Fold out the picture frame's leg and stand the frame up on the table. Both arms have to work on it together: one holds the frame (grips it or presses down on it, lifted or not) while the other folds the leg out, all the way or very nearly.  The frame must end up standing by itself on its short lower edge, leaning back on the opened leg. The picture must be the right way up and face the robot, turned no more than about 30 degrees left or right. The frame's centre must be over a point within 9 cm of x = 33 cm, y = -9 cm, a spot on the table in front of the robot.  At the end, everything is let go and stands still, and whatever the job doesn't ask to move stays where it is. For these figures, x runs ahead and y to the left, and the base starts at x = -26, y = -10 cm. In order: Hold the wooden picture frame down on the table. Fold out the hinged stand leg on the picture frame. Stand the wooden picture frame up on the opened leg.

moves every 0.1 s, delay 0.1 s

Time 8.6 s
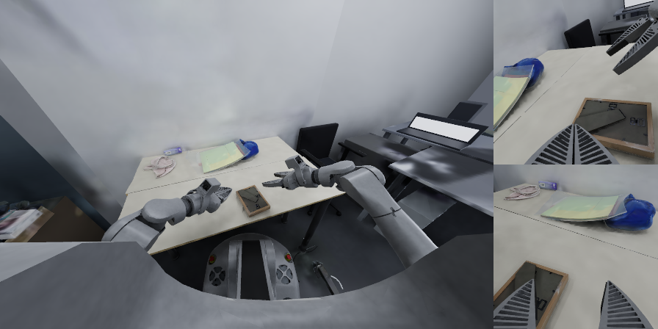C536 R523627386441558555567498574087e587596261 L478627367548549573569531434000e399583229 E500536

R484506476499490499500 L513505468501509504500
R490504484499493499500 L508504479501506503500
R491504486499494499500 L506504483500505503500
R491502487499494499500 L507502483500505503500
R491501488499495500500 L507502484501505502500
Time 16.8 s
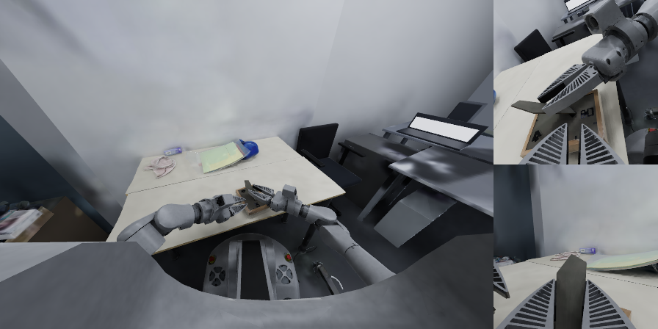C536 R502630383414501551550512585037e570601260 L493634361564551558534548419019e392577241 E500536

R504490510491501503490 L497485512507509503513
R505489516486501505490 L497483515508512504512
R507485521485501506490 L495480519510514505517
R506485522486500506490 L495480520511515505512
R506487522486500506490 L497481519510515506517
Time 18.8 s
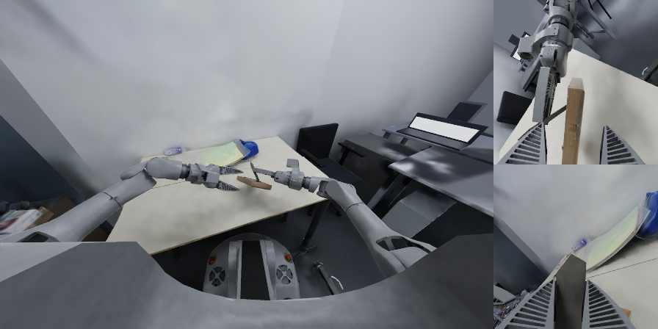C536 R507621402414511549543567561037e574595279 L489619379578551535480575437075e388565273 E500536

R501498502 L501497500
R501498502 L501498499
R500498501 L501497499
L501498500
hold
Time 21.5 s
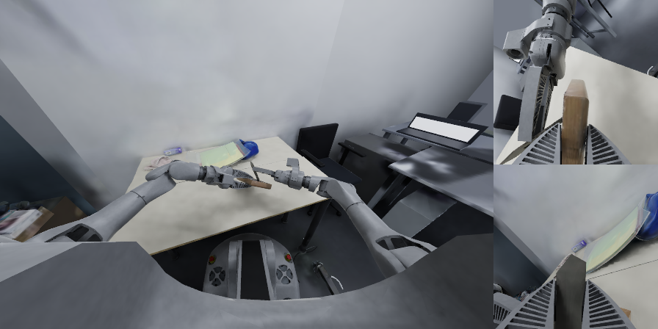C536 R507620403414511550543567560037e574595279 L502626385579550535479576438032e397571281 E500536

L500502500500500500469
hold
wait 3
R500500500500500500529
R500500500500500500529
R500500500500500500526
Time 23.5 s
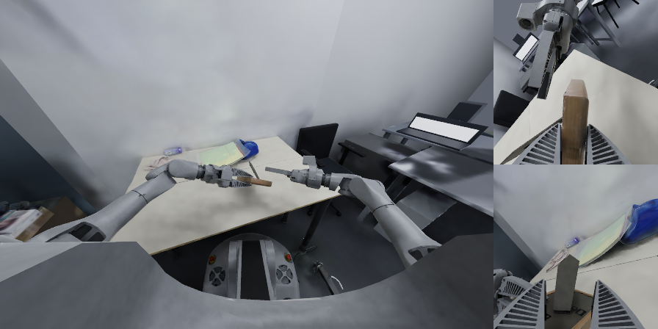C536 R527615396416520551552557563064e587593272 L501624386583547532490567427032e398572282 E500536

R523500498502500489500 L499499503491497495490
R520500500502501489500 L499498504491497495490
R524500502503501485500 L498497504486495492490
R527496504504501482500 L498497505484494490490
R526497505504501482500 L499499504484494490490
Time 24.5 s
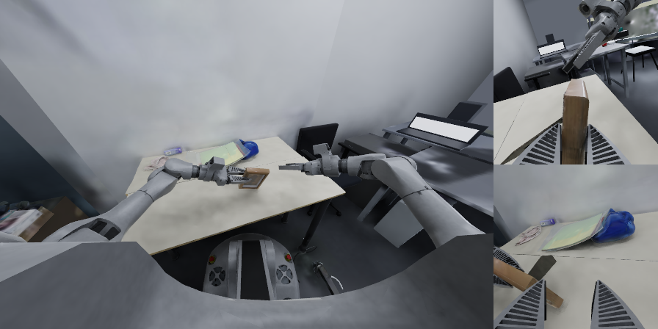C536 R543612398428542555568531566064e599587271 L500621389591533527519524405032e403574286 E500536

R501502500 L495506504484495492490
L497505503484495491490
L499505502483495491490
L499506502483495491490
L499506502484495490490
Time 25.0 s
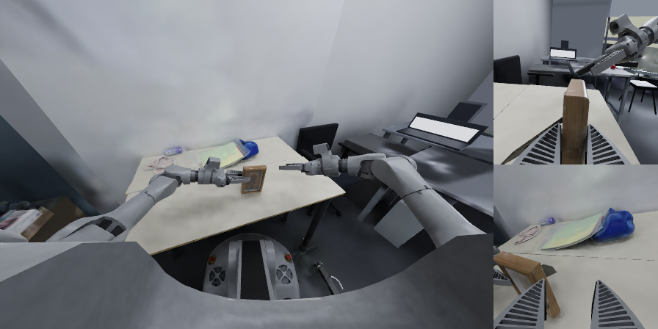C536 R543613399428542555568531566064e599587271 L498623391593524527530491405032e405574288 E500536

L499508502484495490490
L499509502483495490490e504498506
L499509502483495490490e503498506
L496511503484495492490
L499508500490497495490
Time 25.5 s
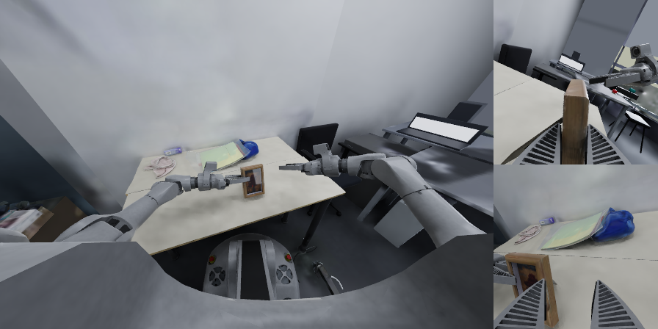C536 R543613398428542555568531566064e599587271 L497627393594515531534459415032e407575290 E500536

L501506499497499498490
L501506498
L501507498
L501508498
L502509497e502495507
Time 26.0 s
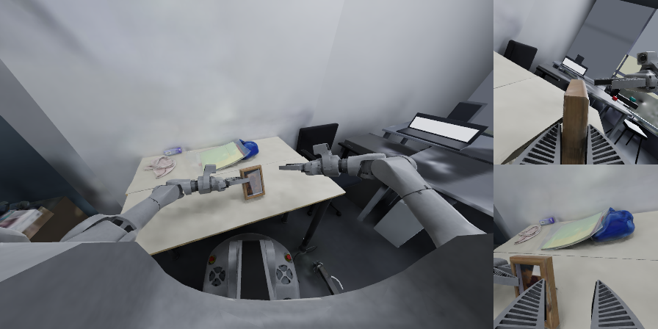C536 R543613398428542555568531566064e599587271 L496629393594513532534453419032e409575291 E500536

L502507497e500495506
L497504502
L499504500
L500504498
L501503498
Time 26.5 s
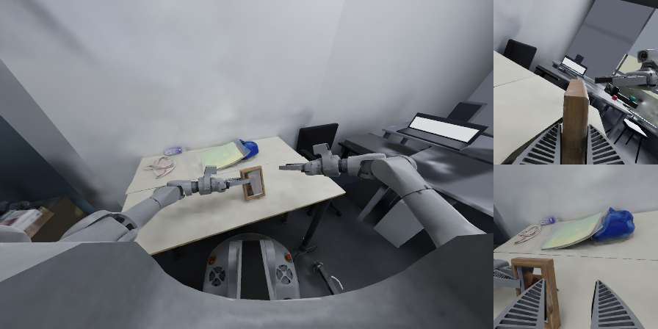C536 R543613398428542555568531566064e599587271 L497630393594513532534454418032e410574293 E500536

L501503498
L501503498
L501503498
L500503498
L500503498
L500503499
L500503499
L500502499
L500502499
L500502499
L500502499
L500502499
L500502499
L500502499
L500502499499500501534
L500502499499500501534
L499501499500500500530
L500497501501500499506
L500497501
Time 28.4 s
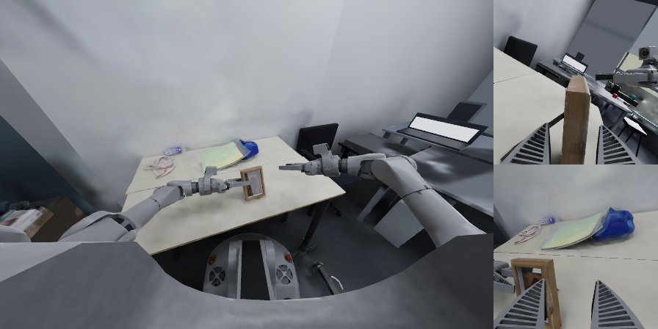C536 R543613398428542555568531566064e599587271 L497632392594514532534453419064e409574293 E500536

L500497502
L500497502
L487492497
L473488493
L473491492
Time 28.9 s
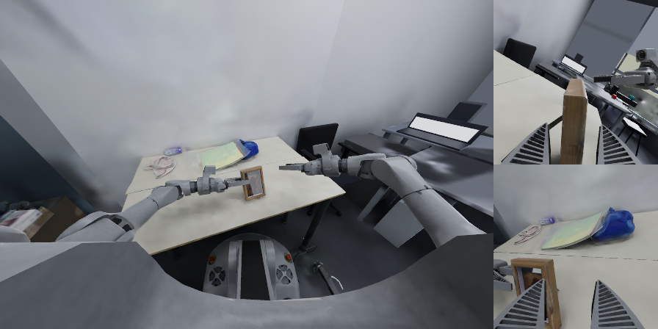C536 R543613398428542555568531566064e599587271 L493629391594513532534454418064e406573291 E500536

L474485491
L471476490
L473469491
L479465492
L488480495e483486492
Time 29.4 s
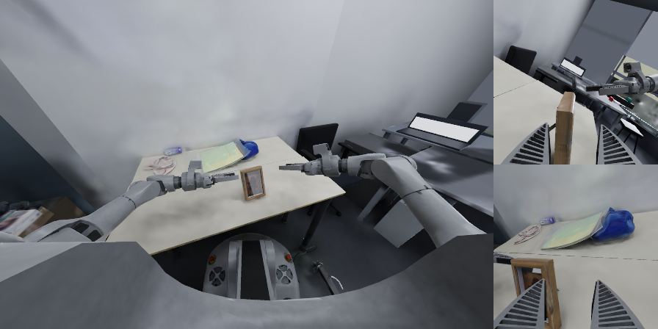C536 R543613398428542555568531566064e599587271 L481614387594513532534454418064e396569284 E500536

L495497497e493492499
L498500500
L500497502
L500498501
hold
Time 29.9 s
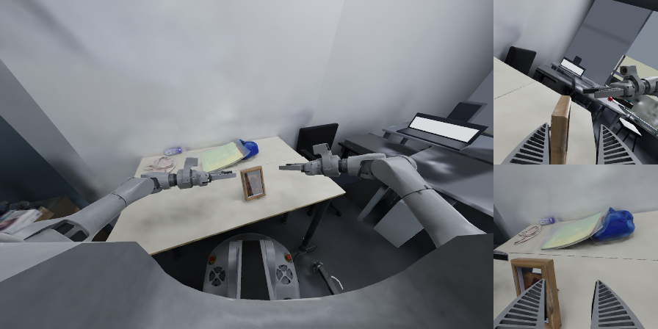C536 R543613398428542555568531566064e599587271 L480614386594513531534453418064e393566282 E500536

hold
hold
hold
hold
hold
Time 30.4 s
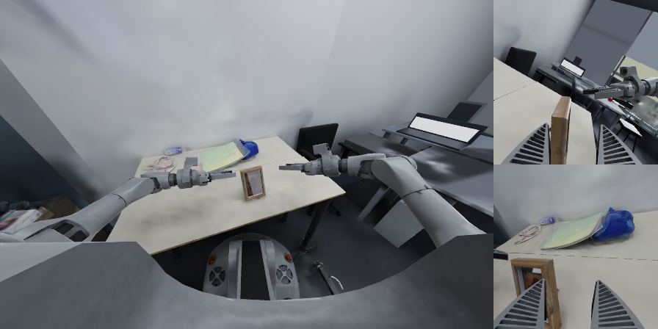C536 R543613398428542555568531566064e599587271 L480614386594513532534453418064e393566282 E500536

hold
hold
hold
hold
hold
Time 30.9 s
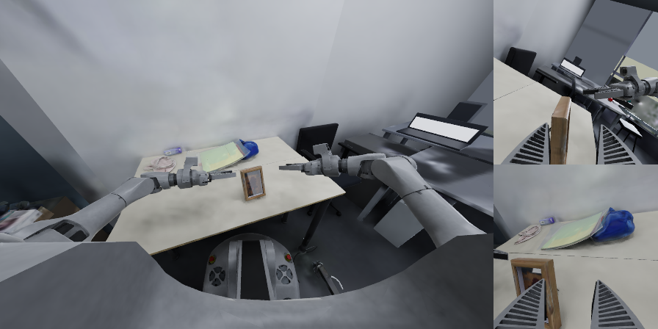C536 R543613398428542555568531566064e599587271 L480614387594513532534453418064e393566282 E500536

done
